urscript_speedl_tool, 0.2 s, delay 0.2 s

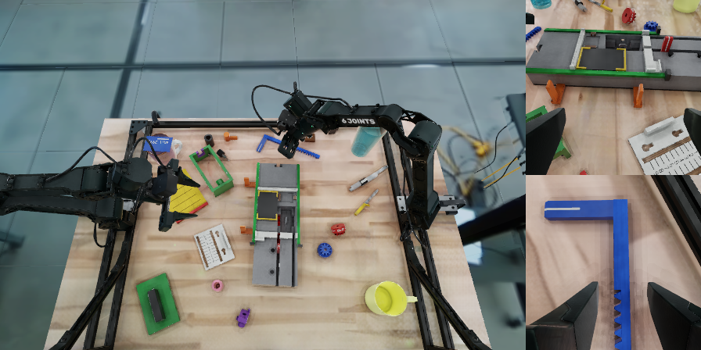R 75 899 551, -45 87 20, 42 1 91, 33. L -189 759 274, 84 54 2, 2 0 -100, 81. Camera 937, -1 91 42, 100 1 0

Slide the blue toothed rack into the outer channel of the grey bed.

speedl(in_tool([0.001, 0.002, 0.022, -0.02, -0.01, 0.00]), a=5) # right
rq_move(154) # right
speedl(in_tool([0.000, 0.000, 0.000, 0.00, 0.00, 0.00]), a=5) # left
rq_move(0) # left
